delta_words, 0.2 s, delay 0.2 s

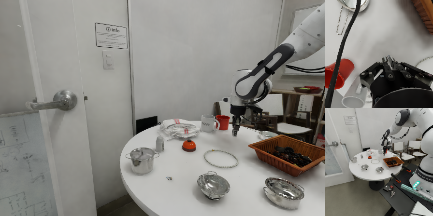R 399 356 837, -1 100 1, -29 1 -96, 12. Camera 403, 0 25 97, 100 -1 0

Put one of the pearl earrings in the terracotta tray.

R right 30 up 45 near 69 tipnear 1 cw 11 close 12
